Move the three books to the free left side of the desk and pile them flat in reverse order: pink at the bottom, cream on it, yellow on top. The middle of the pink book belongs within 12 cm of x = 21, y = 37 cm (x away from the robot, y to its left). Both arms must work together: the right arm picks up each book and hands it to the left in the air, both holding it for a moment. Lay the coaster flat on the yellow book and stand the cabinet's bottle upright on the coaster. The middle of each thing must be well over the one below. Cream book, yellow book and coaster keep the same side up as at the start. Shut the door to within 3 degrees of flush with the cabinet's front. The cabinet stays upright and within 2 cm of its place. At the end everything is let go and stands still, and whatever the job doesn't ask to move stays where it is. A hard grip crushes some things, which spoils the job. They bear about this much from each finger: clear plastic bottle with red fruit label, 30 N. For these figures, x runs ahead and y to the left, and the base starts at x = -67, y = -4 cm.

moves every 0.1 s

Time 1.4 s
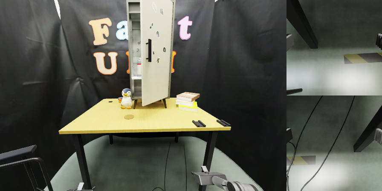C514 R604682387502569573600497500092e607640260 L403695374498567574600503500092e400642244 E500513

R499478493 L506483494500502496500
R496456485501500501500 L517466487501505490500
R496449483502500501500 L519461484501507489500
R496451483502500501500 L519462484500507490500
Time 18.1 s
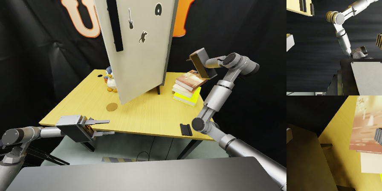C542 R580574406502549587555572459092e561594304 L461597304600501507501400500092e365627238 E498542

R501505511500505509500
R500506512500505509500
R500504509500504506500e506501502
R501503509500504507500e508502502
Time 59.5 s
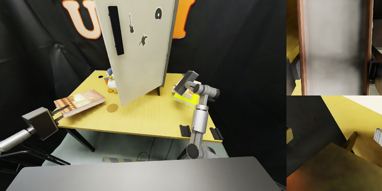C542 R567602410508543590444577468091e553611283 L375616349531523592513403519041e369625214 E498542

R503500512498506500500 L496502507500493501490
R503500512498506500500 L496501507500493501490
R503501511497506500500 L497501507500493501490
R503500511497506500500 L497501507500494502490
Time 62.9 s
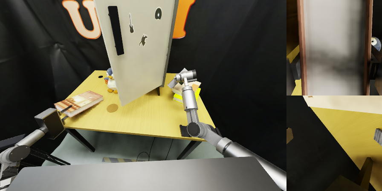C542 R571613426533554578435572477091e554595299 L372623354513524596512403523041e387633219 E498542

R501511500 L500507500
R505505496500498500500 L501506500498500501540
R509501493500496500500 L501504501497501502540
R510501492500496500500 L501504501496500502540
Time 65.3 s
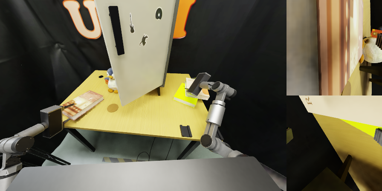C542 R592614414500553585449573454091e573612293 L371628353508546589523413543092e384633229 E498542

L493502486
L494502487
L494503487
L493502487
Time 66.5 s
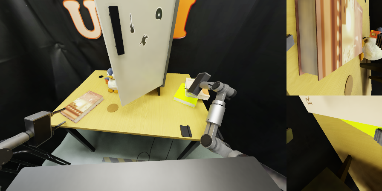C542 R592614414500553585449573454091e573612293 L365625341508545589523412542092e380631219 E498542

L499495497
L499496497
L499497498
L500497498
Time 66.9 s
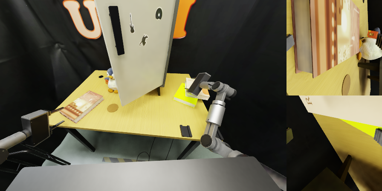C542 R592614414500553585449573454091e573612293 L365622341508545589523412542092e379630219 E498542

L500497498
L499498498
L499498499
L499499499
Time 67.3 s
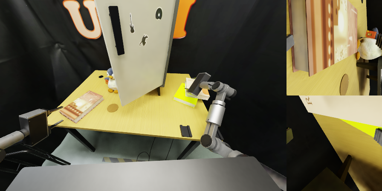C542 R592614414500553585449573454091e573612293 L365620341508545589523412542092e377630220 E498542

L500499498
L500499498e502501505
L499498498e502501506
L499498499
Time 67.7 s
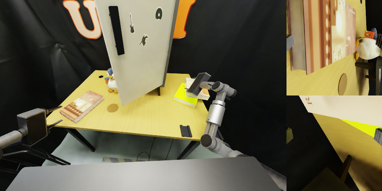C542 R592614414500553585449573454091e573612293 L365618340508545589523412542092e377630222 E498542

L500499499
L500499498
L499499498
L499499498
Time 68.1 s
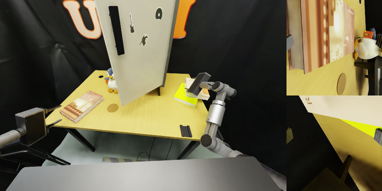C542 R592614414500553585449573454091e573612293 L365616340508545589523412542092e376630222 E498542

hold
L500502499
L499502499
L499503499
L500503499
L500503499
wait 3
R500480499505496497500
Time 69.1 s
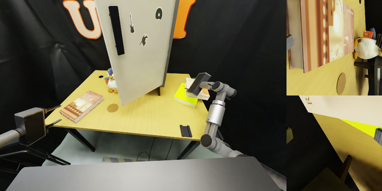C542 R592613414500553585451574454091e574613292 L365616340508545589523412542092e376629223 E498542

R499461499509492494500
R503474496507495497500
R508492492504497499500
R509498490503498499500
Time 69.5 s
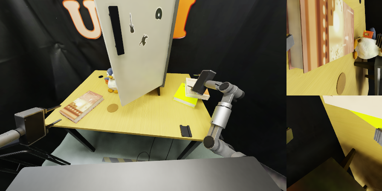C542 R594605411496545589459581457091e578615291 L365616340508545589523412542092e376629223 E498542

R509498491504498499500
R509498491504497499500
R509498491503498499500
R507498493502499499500
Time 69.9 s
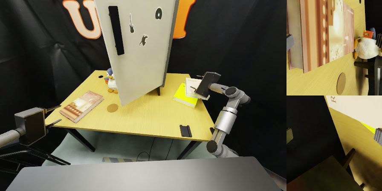C542 R598605408494541591463584460091e581618287 L365616340508545589523412542092e376629223 E498542

R507499493502498499500
R509499491503498499500
R510500491503498499500
R509499491503498499500
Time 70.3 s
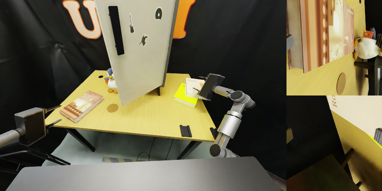C542 R602605404492538592466586462091e585621284 L365616340508545589523412542092e376629223 E498542

R509499491503498499500
R509500491503498499500
R510499490503498499500
R507499493
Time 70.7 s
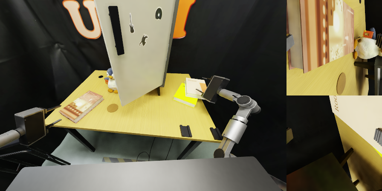C542 R606605400490534593470588465091e588624280 L365616340508545589523412542092e376629223 E498542

R506500494502499500500
R508499492503498499500
R510499491503498499500
R510499491503498499500
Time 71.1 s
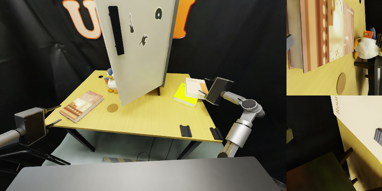C542 R610605397488531594473590467091e592626276 L365616340508545589523412542092e376629223 E498542

R510499491503498499500
R510499491502498499500
R510499490502498499500
R506499493
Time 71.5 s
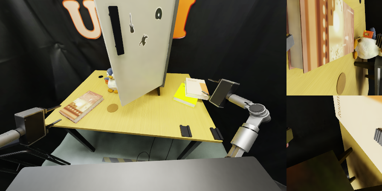C542 R614605393486528595476592470091e596627272 L365616340508545589523412542092e376629223 E498542

R506500494502498500500
R509499492503497499500
R510500491503498499500
R509499491503498499500
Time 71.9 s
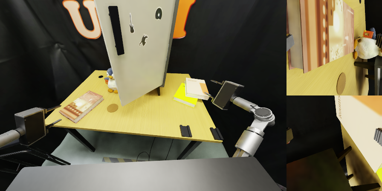C542 R618605389483524595479594472091e599628269 L365616340508545589523412542092e376629223 E498542

R510500490503498499500
R510500490503498499500
R509499491503498499500
R506499494
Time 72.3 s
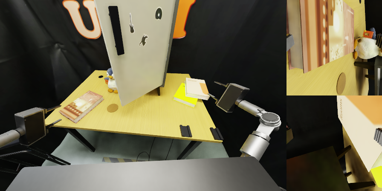C542 R622605386480521596483595476091e602629265 L365616340508545589523412542092e376629223 E498542

R506502494502498500488
R508504493504497499489
R509505492504497498494
R509506491504497498500
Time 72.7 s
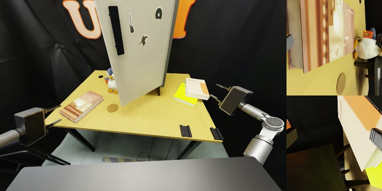C542 R625607382477516596487597480081e604630262 L365616340508545589523412542092e376629223 E498542

R508505492504496499500
R505503495502498500500
R502506498502498499500
R500511499504497499500
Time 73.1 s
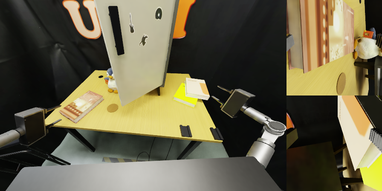C542 R627610381473513595491598485081e605630260 L365616340508545589523412542092e376629223 E498542

R500513499504497499500e494501499
R499513500504497499500
R500510500504497499500
R500509499503498499500
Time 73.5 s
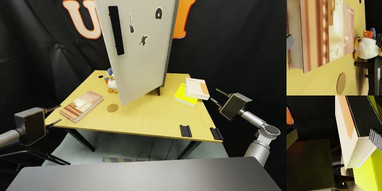C542 R627615380469508595495599490080e604631259 L365616340508545589523412542092e376629223 E498542

R500507500502498500500
R500507500502498500500
R499507500502498500500
R499506500502498500500
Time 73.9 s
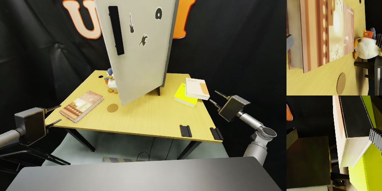C542 R627619380466506594496600493080e604631259 L365616340508545589523412542092e376629223 E498542

R500505500
R500505500502499500500
R499504500
R499503500501499500500
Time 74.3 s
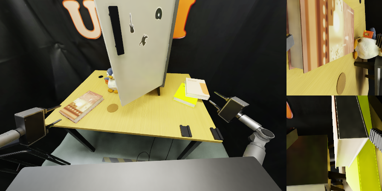C542 R627621380465504594498600495080e604631260 L365616340508545589523412542092e376629223 E498542

R499503500
R500503500501499500500
R500503500502499500500
R500503500
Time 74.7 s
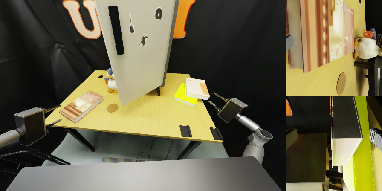C542 R627623380464502593499600497080e605630260 L365616340508545589523412542092e376629223 E498542

R499504500501499500500
R499504501
R500503501501499500500
R500503500501498500500
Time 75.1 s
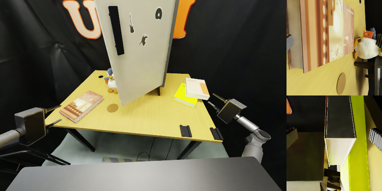C542 R627625380463502593500600498080e605630260 L365616340508545589523412542092e376629223 E498542

R500503500501499500500
R500502500
hold
hold
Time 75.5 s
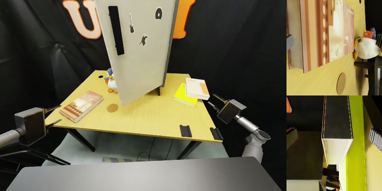C542 R627626380462501592501600500080e606630261 L365616340508545589523412542092e376629223 E498542

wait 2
R498499506501499501500
R495499511
R495498513
R495499513
